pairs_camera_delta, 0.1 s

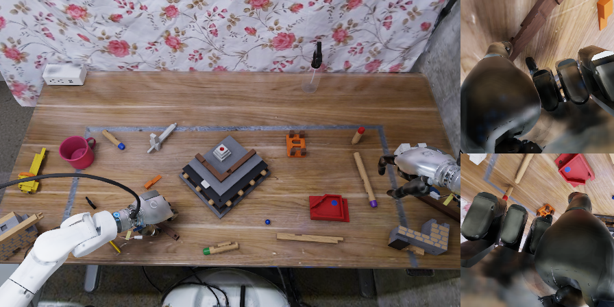R 379 71 843, -26 49 83, 9 87 -49, 40, tips 0 -147 240, -1 -199 241, 9 -150 145, 31 -152 139, 49 -153 126. L -199 213 1049, 0 48 88, 57 -72 39, 29, tips -32 153 225, -32 192 224, -17 159 128, 3 163 122, 21 171 111. Camera 1041, 0 -49 -87

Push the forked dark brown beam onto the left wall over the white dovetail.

R: position x=+0 y=+0 z=+0 rotation rx=+0.0 ry=+0.1 rz=+0.0 grip=-1 index index_x=+0 index_y=+0 index_z=+0 | L: position x=+0 y=+9 z=+6 rotation rx=-0.7 ry=+0.0 rz=-0.1 grip=-1 index index_x=+0 index_y=+0 index_z=+0
